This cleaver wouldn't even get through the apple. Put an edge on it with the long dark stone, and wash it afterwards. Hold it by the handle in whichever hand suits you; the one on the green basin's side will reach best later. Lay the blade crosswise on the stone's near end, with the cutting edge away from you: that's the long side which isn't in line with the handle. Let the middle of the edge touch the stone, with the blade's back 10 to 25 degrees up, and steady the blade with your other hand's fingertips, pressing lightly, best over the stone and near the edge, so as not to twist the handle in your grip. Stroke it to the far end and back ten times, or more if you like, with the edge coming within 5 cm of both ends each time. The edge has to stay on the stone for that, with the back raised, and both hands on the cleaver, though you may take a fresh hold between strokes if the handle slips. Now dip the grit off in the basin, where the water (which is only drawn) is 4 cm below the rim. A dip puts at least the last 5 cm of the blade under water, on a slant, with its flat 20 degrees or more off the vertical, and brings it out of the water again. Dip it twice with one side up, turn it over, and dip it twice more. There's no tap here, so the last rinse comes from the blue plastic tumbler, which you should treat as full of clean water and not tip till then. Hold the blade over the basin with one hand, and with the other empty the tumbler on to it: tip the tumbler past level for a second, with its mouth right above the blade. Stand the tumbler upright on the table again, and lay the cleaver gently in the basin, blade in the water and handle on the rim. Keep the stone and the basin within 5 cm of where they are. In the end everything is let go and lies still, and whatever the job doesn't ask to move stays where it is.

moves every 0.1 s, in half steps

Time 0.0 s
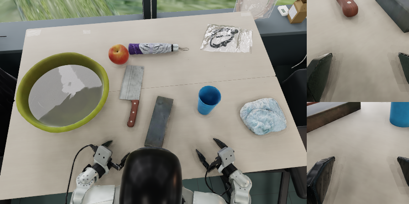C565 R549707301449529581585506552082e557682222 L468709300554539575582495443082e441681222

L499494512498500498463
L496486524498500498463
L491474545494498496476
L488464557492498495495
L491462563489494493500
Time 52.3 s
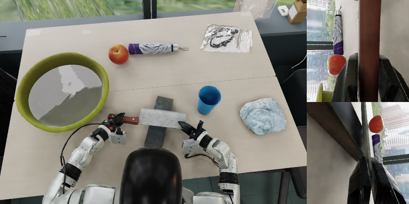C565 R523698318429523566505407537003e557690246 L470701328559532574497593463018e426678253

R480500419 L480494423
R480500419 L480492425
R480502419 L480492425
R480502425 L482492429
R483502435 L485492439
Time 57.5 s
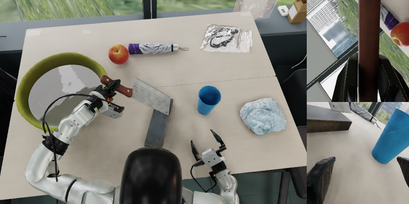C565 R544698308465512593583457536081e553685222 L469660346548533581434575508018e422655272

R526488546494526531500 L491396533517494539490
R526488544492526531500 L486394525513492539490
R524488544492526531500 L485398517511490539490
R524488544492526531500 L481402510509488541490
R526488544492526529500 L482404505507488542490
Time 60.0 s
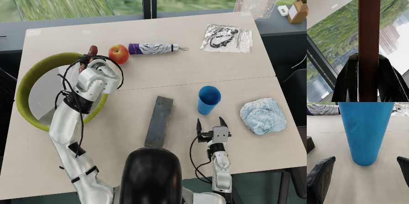C565 R553697324492518598600501508081e550692234 L447641356449543575422440482018e445631292

L498480504509500509490e502486494
L500482504509500509490
L502482504509502507490
L500480506509500509490
L502474504510500505490
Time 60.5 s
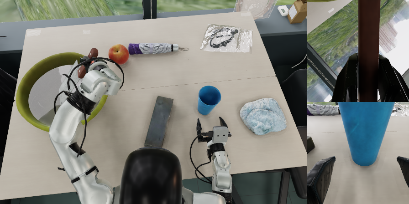C565 R553697324492518598600501508081e550692234 L446645357446540574427434482018e445631292

L504468504510502503490
L504466502510502499490
L504464502510502499490
L506464502510502499490
L506464502510502499490
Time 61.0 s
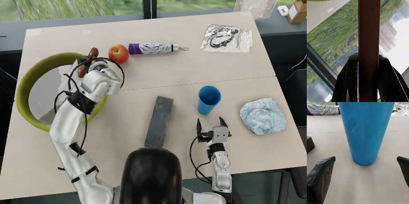C565 R553697324492518598600501508081e550692234 L446644357446539575427434481018e445631292

L504470500508502499490
L502482500
L502490500
L500494500
hold
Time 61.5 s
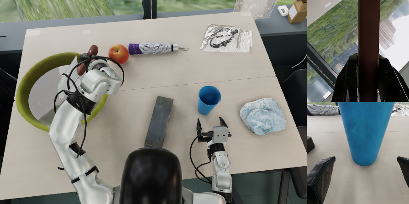C565 R553697324492518598600501508081e550692235 L446641357446537576427435480018e445631292

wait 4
R499502510 L500528500
R500504520 L500558500
R499510536 L502580500
R497516544 L512582501
R498518550 L510580501
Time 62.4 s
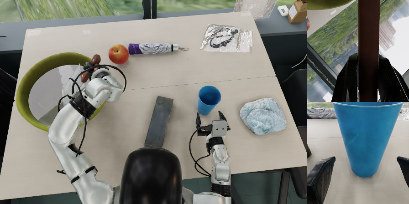C565 R552697331492516598600501508081e550693241 L446654357446538575427435480018e442636292

R498522550 L504580500
R498522550 L500550500
R496522552 L500520500
R495520542 L500470500
R497518532 L500442498
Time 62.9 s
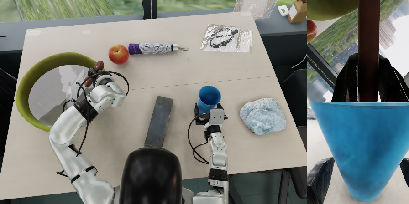C565 R552699342492517598600501508081e550693251 L447659357447536577427435480018e441640293

R497512516 L500424498
R497506508 L498424498
R494504502500498500468 L500428498
R494502502500498500468 L500428498
R494500502500500500480 L498490498
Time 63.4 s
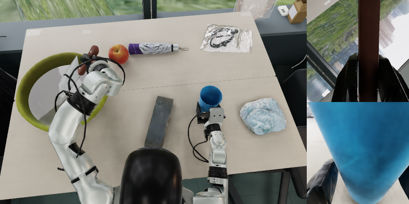C565 R553701343493518598600501507067e550693253 L447641357447535577427435479018e444631292

R494502502498500500483 L498548498
R494500502500498500483 L500586500
R494500502500498500483 L508586499
R498496502 L510582499
R498492500 L504580500
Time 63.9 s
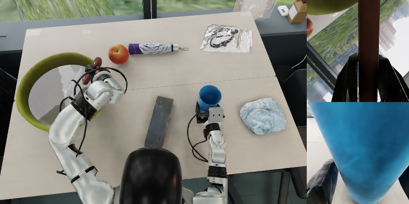C565 R552701343493518598600501507067e550693253 L446656357446538575427435480018e441638292

R500482500 L502550500
R500470500 L502522500
R504460500 L492474499504500498490e495476490
R506452500 L482446495503498492490e491462483
R500450502 L477430492503498488490
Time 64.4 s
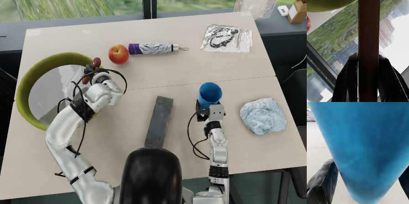C565 R551694343492519598600500508067e551692254 L445654357447535577425438478018e439637291

R496450502 L479438490499500486490
R484454503500498500490 L475436490499500484490
R476456502500496500490 L473432488501500482490
R464466505500494500490 L469438482502498476490
R454474506500492500490 L464442479506498471490
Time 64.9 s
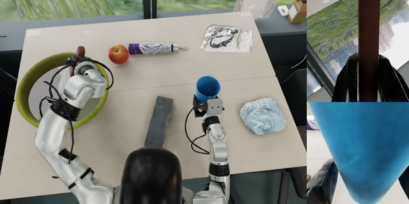C565 R546685345489518598599500511067e551691258 L438638354451539578418448474018e437629286

R448480506500490502490 L458450473507496465490
R446480506500490502490 L456454471509496461490
R444480506500490500490 L451464468511494457490
R444482508500490500490 L451470466512496455490
R444484506498490500490 L451478468514496453490
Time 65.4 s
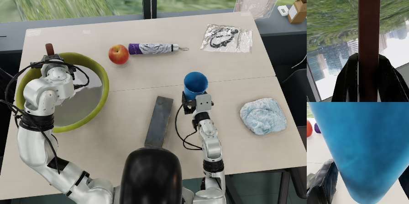C565 R536681346483518597598500518067e549691262 L426628347456544578410473465018e432627279

R446484506498490500490 L456482471516496453490
R446482506500490500490 L458492477518496454490
R446482508500490500490 L456498481518496454490
R444482508500490500490 L455506488520496454490
R446484508498490500490 L455514491520496454490
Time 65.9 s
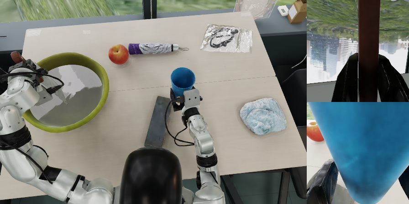C565 R524677348475518595597500525067e545690268 L411625340463546581411508455018e426629271

R446488506498490500490 L452524498523494456490
R446488508498492500490 L454528504525494456490
R444486508500492500490 L454534508527494458490
R444486508498490500490 L455540510527494458490
R458488505498492498490 L459548509527496460490
